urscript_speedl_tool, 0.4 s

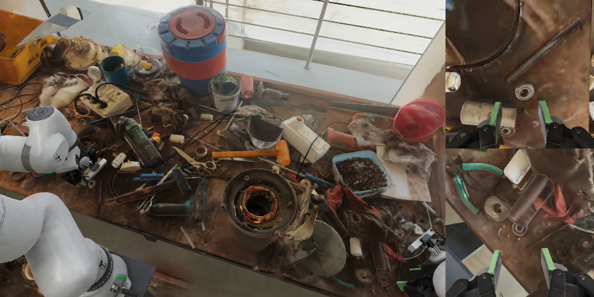R 513 869 174, -21 96 18, 82 8 56, 57. L -489 924 533, 0 100 1, -46 0 -89, 53. Camera 975, 0 81 58, 100 0 0

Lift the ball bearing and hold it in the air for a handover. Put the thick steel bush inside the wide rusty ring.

speedl(in_tool([-0.001, 0.005, 0.135, 0.00, 0.01, 0.00]), a=5) # right
rq_move(95) # right
speedl(in_tool([0.015, 0.014, 0.047, -0.01, 0.00, 0.00]), a=5) # left
rq_move(110) # left
